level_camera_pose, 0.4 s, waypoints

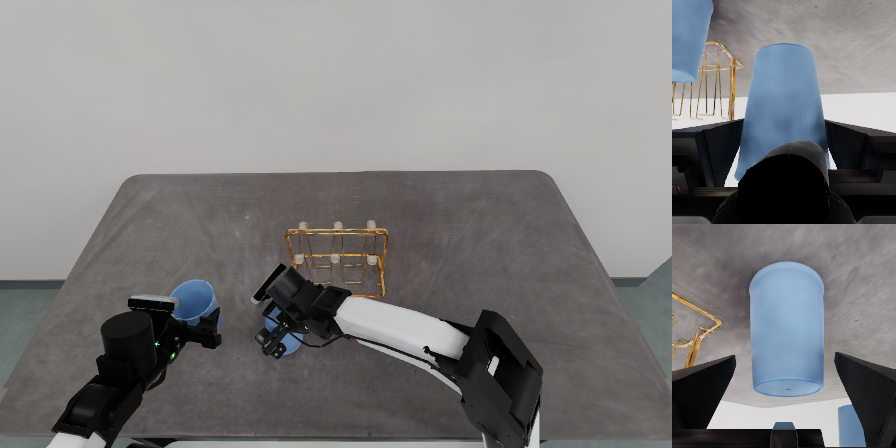R -125 699 333, -45 83 33, -60 0 -80, 87. L -279 616 320, 16 50 85, -98 1 18, 74. Camera 788, -2 76 65, 100 2 0
R469675333455583533440500420087 L430654330516550585402501518074

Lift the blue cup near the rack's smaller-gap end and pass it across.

R467677334454582534440499420089 L430654330516550585402501518032
